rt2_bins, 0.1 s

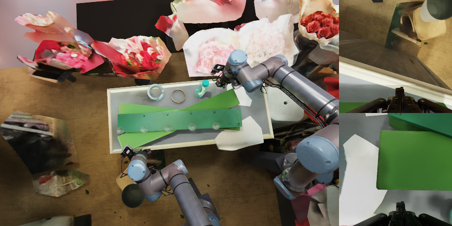R 603 -134 68, -14 1 -99, 4 100 0, 0. L 460 471 62, 23 -1 -97, 4 100 0, 0. Camera 444 295 1176, 13 -6 -99, -43 -90 0

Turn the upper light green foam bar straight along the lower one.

0 123 128 128 128 128 128 255 133 128 128 128 128 128 254
